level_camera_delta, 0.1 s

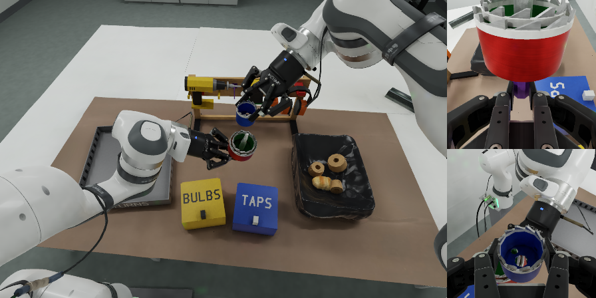R 53 416 418, -69 62 -38, -55 -9 83, 52. L 29 590 403, 88 48 4, -5 18 -98, 22. Camera 866, -1 81 58, 100 1 0

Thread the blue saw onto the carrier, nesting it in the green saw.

R505472449510466507460 L500500500500500500478
